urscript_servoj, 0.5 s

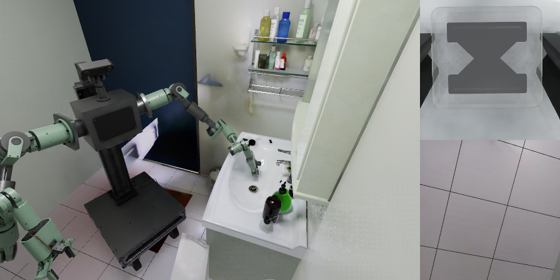R joints 128 -60 -71 -118 46 142 -15, 507 -447 103, 29 3 -96, 63 -76 17, 75. L joints 59 62 -64 -76 -20 99 -63, 607 669 -94, 9 45 -89, 58 -75 -31, 51. Torso joints 506. Base. Camera 1149 -345 927, -58 59 -56, 71 70 0
servoj([2.2422, -1.0463, -1.2421, -2.0556, 0.8042, 2.4762, -0.2665]) # right
rq_move(0) # right
servoj([1.0219, 1.0738, -1.1084, -1.3344, -0.3537, 1.7236, -1.0972]) # left
rq_move(83) # left
set_torso([0.506])
set_base([0.000, 0.000, 0.0000])

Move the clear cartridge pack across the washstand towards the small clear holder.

servoj([0.9875, 1.0469, -1.1264, -1.3997, -0.3767, 1.8108, -1.0889]) # left
rq_move(223) # left
set_base([0.000, 0.000, 0.0006])
